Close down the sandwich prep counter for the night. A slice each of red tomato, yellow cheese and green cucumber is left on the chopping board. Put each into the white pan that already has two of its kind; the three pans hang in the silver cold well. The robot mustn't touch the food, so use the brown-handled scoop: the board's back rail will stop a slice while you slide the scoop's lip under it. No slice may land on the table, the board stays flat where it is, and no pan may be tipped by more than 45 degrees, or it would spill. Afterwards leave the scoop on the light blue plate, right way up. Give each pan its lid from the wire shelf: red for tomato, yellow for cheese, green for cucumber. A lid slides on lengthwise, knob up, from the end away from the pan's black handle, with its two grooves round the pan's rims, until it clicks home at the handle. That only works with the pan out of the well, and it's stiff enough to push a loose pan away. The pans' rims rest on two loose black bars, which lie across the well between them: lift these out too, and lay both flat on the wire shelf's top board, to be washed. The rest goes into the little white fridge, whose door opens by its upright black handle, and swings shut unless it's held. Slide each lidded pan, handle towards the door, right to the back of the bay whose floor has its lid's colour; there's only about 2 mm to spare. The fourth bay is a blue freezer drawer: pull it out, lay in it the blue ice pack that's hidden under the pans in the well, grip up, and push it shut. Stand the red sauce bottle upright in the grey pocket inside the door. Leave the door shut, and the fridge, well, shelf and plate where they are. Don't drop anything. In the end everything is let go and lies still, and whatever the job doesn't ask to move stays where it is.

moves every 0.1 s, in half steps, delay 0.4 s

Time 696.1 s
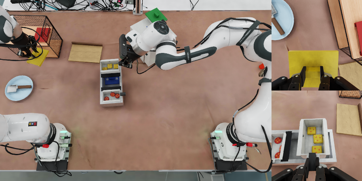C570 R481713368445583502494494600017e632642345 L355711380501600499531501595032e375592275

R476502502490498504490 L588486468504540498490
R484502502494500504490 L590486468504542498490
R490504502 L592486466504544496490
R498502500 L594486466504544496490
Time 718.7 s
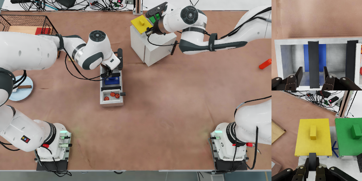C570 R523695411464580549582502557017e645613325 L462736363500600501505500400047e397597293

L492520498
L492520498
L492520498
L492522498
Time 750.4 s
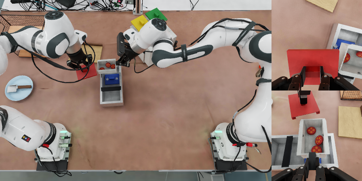C570 R478713368443582496494500600017e629644345 L430711356506599488595498531032e376592269

L510518514
L508520518502500500490
L506520520
L506518522
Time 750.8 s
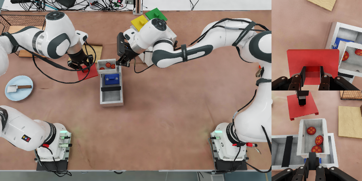C570 R478713368443582496494500600017e629644345 L431711355506599488595498530032e377592269

L504516522
L504516524502502500490
L502514526
L500514528502504500490
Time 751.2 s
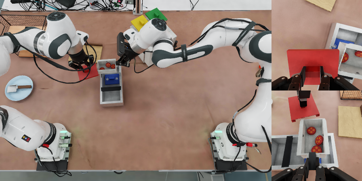C570 R478713368443582496494500600017e629644345 L432713356506599488595498530032e377592270

L498512532500504500490
L498510532500506500490
L496510534
L496510528
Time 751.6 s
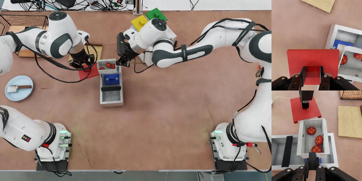C570 R478713368443582497494500600017e629644345 L432714358506599488595498530032e378592272

L496508520
L496508514
L496508510
L496508510
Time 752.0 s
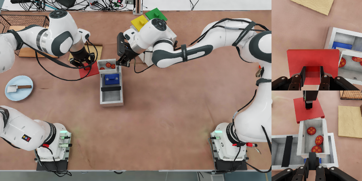C570 R478713368443582497494500600017e629644345 L432714361506599489596497527032e379592274

L496508508
L496508508
L496508506
L498506504
L500504502
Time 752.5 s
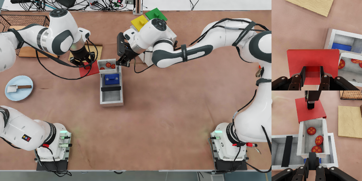C570 R478713368443582497494500600017e629644345 L432714362506599489596497527032e380592275

hold
hold
hold
hold
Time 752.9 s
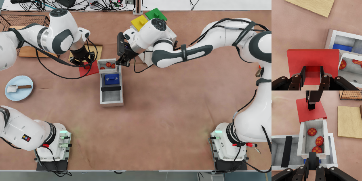C570 R478713369443582497494500600017e629644345 L432715363506599488596497527032e380592276

hold
hold
hold
hold
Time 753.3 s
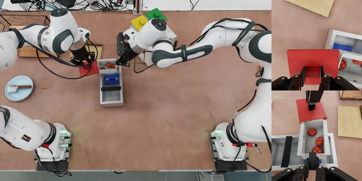C570 R478713369443582497494500600017e629644345 L432715363506599488596497527032e381592277

hold
L498498506502504500490
L498496508502508498490
L498496508502508498490
L498496506500506498490
L498496506
L498496504
L498496504
